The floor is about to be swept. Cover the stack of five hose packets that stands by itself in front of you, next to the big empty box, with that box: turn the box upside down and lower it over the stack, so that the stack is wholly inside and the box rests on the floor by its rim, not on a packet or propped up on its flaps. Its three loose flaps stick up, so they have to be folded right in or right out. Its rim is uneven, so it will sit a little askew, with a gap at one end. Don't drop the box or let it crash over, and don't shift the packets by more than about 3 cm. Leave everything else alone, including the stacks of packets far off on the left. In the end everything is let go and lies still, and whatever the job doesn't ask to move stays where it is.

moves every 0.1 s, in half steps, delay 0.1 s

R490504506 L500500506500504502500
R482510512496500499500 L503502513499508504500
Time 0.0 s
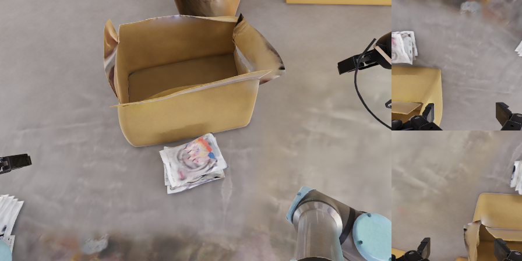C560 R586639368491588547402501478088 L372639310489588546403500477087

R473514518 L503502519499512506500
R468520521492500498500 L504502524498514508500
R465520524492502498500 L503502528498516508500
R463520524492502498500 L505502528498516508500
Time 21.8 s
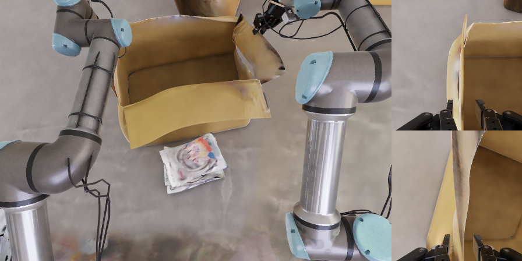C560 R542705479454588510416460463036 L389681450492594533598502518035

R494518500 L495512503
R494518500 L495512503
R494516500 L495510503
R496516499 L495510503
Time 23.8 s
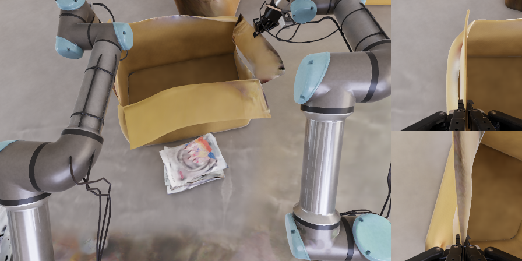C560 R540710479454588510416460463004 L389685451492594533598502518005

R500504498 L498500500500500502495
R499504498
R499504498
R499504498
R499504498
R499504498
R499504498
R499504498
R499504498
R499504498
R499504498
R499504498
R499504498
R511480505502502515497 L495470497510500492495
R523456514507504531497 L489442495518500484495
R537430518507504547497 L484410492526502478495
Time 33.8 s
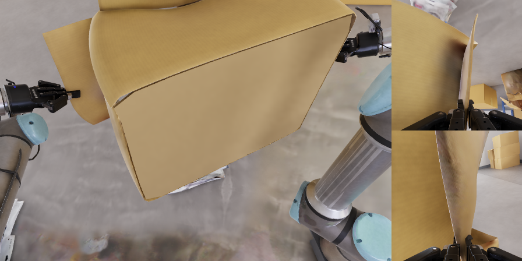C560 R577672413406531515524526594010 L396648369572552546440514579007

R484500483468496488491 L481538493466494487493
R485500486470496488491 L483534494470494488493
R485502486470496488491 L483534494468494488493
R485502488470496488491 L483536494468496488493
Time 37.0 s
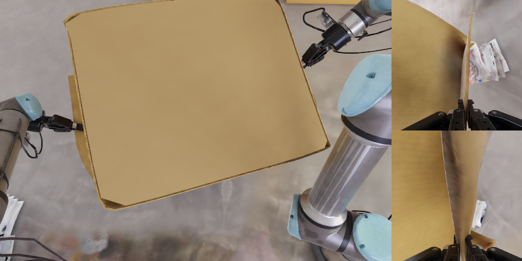C560 R564682404426558466545581539009 L382687361586551502450584520006

R489520495479500486492 L495544486476498496493
R487522495479500486492 L495546486476498496493
R489518495482500489492 L497540489480498497493
R491520496482500489492 L497540487480498497493
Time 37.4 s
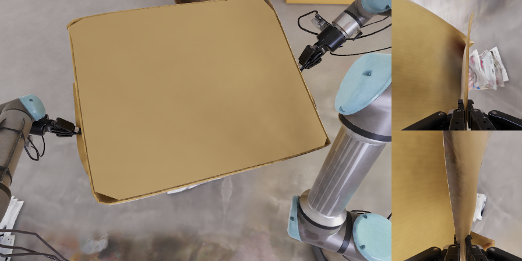C560 R562685403429558461549581532009 L382692359587549498451587511006

R491522494484502492492 L497540487482498498493
R491524494484502492492 L497542487482500498493
R491524494484502492492 L497544487482500499493
R491526494484500492492 L498544485482500499493
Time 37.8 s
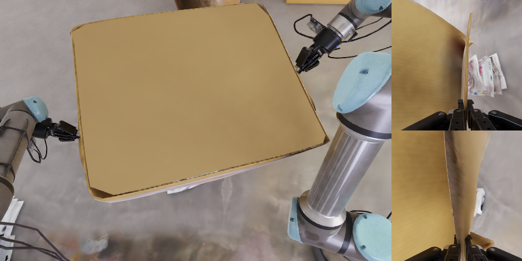C560 R561687402431558457552581526008 L381698358588548494452588504006

R492526492484500490492 L498546485482500499493
R492526492484500490493 L500546485482498499493
R493522494487500493493 L499538487486498498493
R493522494489500493493 L499538487486498498493
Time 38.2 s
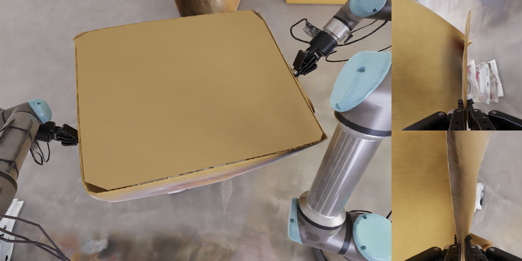C560 R560691401433558453556581520008 L381703356588547491452588498006

R493524494489500493493 L499540487488500499493
R493526494489500493493 L499542487488500499493
R494530492489500493493 L499544487488500499494
R494530490489500495494 L502546486488500499494
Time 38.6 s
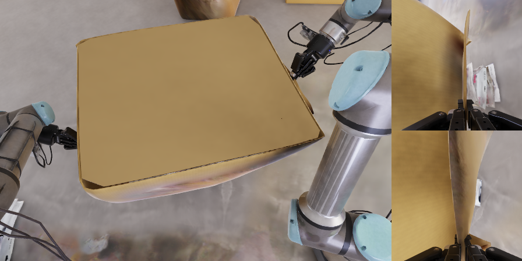C560 R559694400435557450558580517007 L381708355588546489453588493006

R494532490489500495494 L502546486487500501494
R494532490489502495494 L502548486487500501494
R494532490489502495494 L502548486487500501494
R494532490491502494494 L501548488489500501494
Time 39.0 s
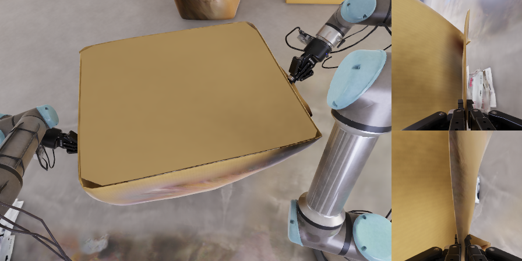C560 R559697399436557448560579513007 L381714353588546486453587489006

R494534490491500494494 L501548488490500499494
R494534490493500494494 L501548488492502500494
R494534490493500494494 L503548488492502500494
R494534490493500496494 L503548488491502502494
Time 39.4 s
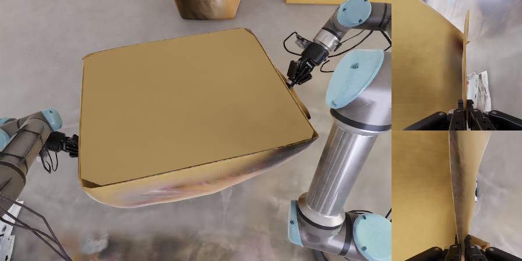C560 R558701398438556446562578510006 L381719352588545484453587485006

R494534490493500496494 L503548488491500502494
R494536490493500496494 L502548490491500502494
R496536491493500496495 L502548490493500502494
R496528493 L502536492
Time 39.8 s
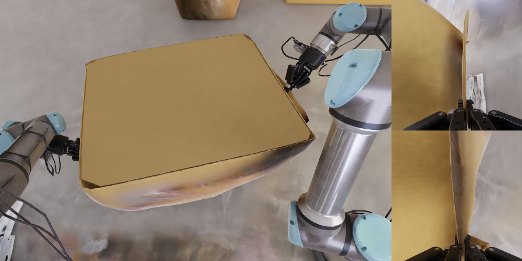C560 R558706397439556444563577508006 L381725351587545482452586482006

R496528493 L504538493
R495530495499500496495 L504538493496502501494
R495534495 L503542495
R495536495499500496495 L503546495
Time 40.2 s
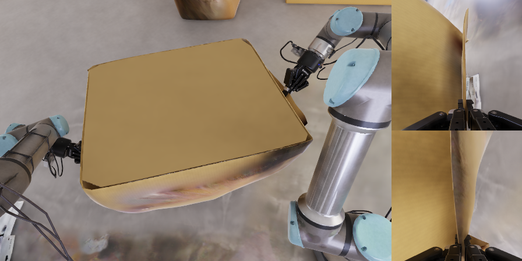C560 R557709396440556443564576507006 L381730350587546482451585481006

R495538495 L503548495497502503494
R495538495497500495495 L504548493
R496540493 L504548493497500503494
R496540493 L504548493
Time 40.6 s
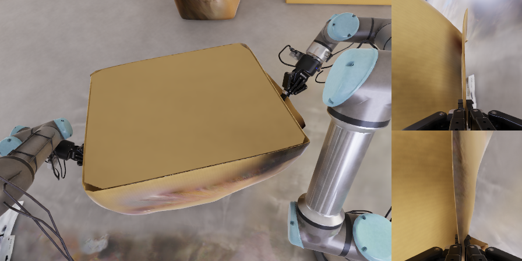C560 R557714395441557443566575507006 L381736349587546481450585480006

R496540493499500496495 L503548495497500503494
R495542495 L503548495
R495542495499500496495 L503550497
R495544497 L505550497497502503494
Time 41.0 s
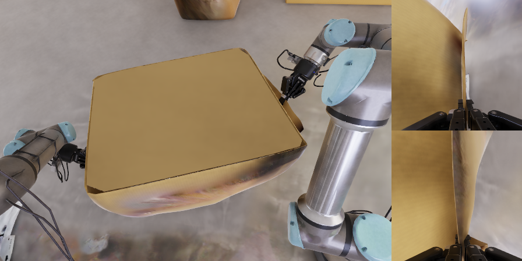C560 R556719395442558443567574506006 L381742348586547480449584480006

R495544497499500496495 L505550497
R495544497501500496495 L505550497499502504494
R495544497501500494495 L505548497
R495542497 L505548497499500504494
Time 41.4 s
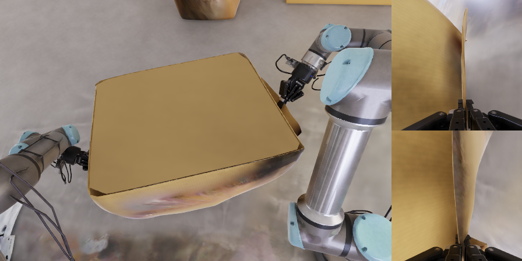C560 R556724394443559443568573506005 L381748348585548479448583479006

R495534497 L505536497
R495532497 L505534497499500504494
R497530497500498498495 L505532497
R497530497 L505532497499500506494
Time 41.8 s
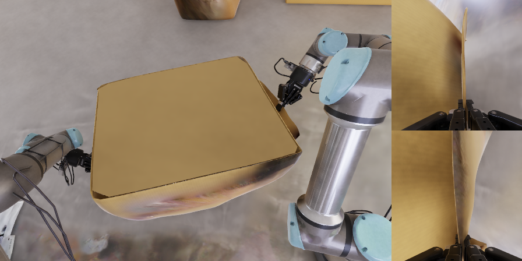C560 R555728394444560443570571507005 L381753348585549479447582479005

R496530499501498496495 L505532497
R496528499 L505530497
R496526499 L505528497
R498524500 L504524499499500504494
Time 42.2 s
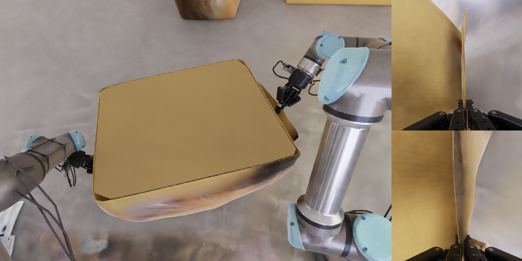C560 R555732394445561443571570508005 L381757348584551479445581479005

R499520498 L504522499
R499518498 L504520499
R499518498499500498496 L504518499
R498516500 L504516499500500502494
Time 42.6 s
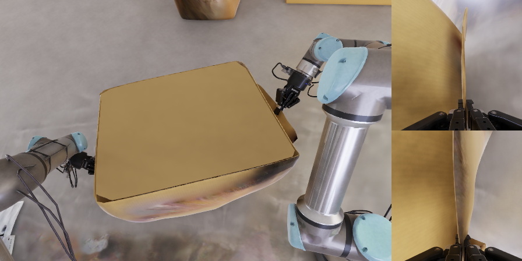C560 R554734394446562443571570508005 L381760347583552479444580479005

R498514500 L504514499
R498512500 L504514499
R498512500 L504512499500502502494
R499510498 L504510499
